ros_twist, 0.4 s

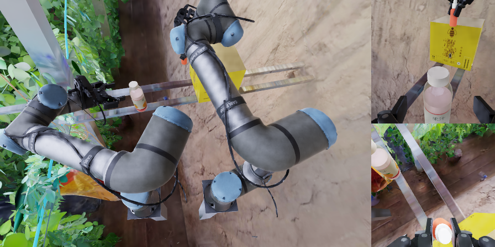R 528 -49 2075, 17 36 -92, 91 -41 1, 26. L 404 242 2002, 53 -76 -38, -82 -57 0, 88. Camera -164 -15 2672, 50 -3 -87, -7 -100 -1

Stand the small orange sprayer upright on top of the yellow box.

right_twist: {linear: {x: 0.074, y: -0.222, z: 0.051}, angular: {x: 0.01, y: -0.01, z: -0.55}}
right_gripper: {position: 0.000}
left_twist: {linear: {x: 0.012, y: -0.015, z: -0.122}, angular: {x: 0.00, y: 0.00, z: 0.00}}
left_gripper: {position: 0.087}
